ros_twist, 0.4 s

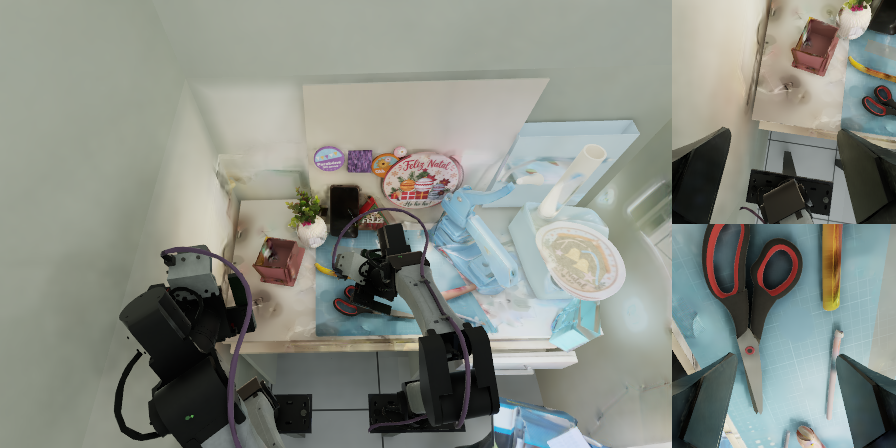R 272 -95 66, 20 38 -90, 96 -24 11, 80. L 142 205 353, 82 13 -56, 15 -99 -1, 87. Camera -84 -14 985, 51 2 -86, -1 -100 -2

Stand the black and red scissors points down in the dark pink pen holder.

right_twist: {linear: {x: -0.010, y: 0.000, z: -0.027}, angular: {x: 0.01, y: 0.00, z: 0.00}}
right_gripper: {position: 0.080}
left_twist: {linear: {x: 0.001, y: -0.003, z: 0.000}, angular: {x: 0.00, y: 0.00, z: -0.02}}
left_gripper: {position: 0.087}
